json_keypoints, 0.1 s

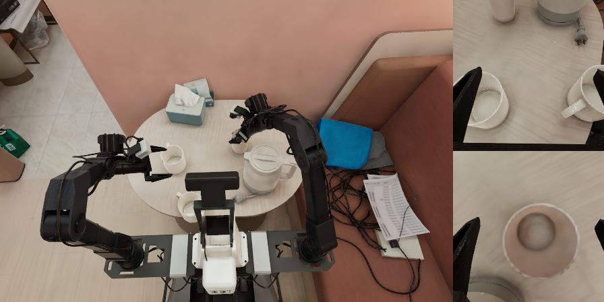R 433 -82 121, 32 48 -81, 83 -56 0, 100. L 256 180 207, 27 -86 -42, -95 -30 0, 101. Camera -162 -13 963, 52 -2 -86, -3 -100 0
{"right": {"points": [394.5, -140.4, 218.7, 383.8, -48.7, 121.4, 483.1, -116.2, 120.9]}, "left": {"points": [222.7, 283.6, 257.8, 198.0, 161.5, 207.5, 313.2, 198.3, 207.0]}}

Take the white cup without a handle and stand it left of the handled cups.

{"right": {"points": [394.2, -140.1, 207.2, 385.1, -50.4, 107.7, 482.2, -121.7, 107.5]}, "left": {"points": [222.4, 283.5, 257.8, 197.7, 161.3, 207.6, 313.0, 198.2, 206.9]}}
